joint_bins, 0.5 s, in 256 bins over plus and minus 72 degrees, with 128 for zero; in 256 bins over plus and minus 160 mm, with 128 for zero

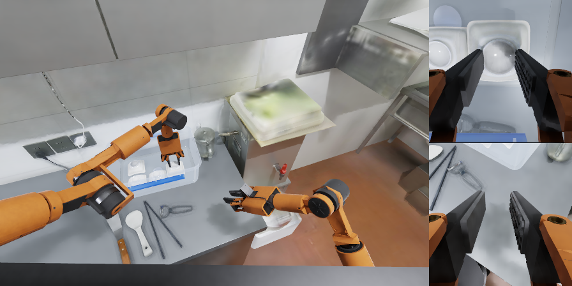R joints 115 -80 -112 -108 36 83 -18, 408 -52 197, 45 55 -70, 78 -62 1, 25. L joints -136 -104 127 -41 -13 83 -52, 634 193 94, 9 4 -100, 29 -96 -1, 33. Torso joints 36. Base. Camera 53 -3 846, 69 1 -73, 1 -100 0

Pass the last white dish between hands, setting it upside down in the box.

127 127 129 128 128 129 127 93 126 127 135 145 121 113 128 0 128 128 128 128
